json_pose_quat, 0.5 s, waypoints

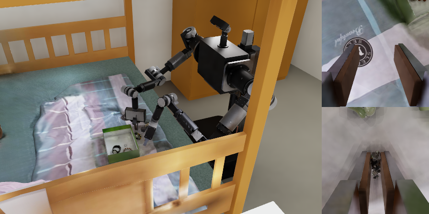R 570 -108 14, 0 0 -100, 85 -53 0, 8. L 611 261 200, 32 -9 -94, -49 -87 -8, 30. Camera 959 1473 1308, -28 -78 -56, -94 34 0
{"right": {"position": [0.570, -0.108, 0.014], "rotation": [0.002, 0.874, 0.487, 0.001], "gripper": 0.008}, "left": {"position": [0.611, 0.261, 0.200], "rotation": [0.003, 0.952, -0.254, 0.168], "gripper": 0.030}}

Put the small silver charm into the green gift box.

{"right": {"position": [0.570, -0.108, 0.025], "rotation": [0.002, 0.876, 0.483, 0.001], "gripper": 0.000}, "left": {"gripper": 0.029}}
